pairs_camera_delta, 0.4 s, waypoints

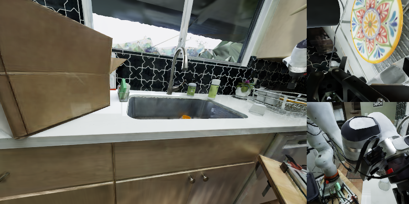R 967 -128 652, 67 46 59, -57 82 0, 88. Camera 460, 10 -94 -33

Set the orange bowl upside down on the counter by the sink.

position x=-159 y=+4 z=+4 rotation rx=-9.7 ry=-11.9 rz=-12.5 grip=-1
